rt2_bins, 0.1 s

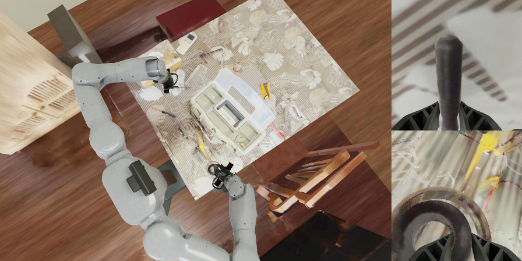R 323 -113 21, -4 61 -79, 92 34 21, 14. L 378 414 17, 22 -15 -96, 56 83 0, 14. Camera 216 -70 1213, 10 16 -98, 84 -55 0

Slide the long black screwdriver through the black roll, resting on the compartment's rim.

0 128 128 131 128 128 128 255 128 128 131 128 128 128 255
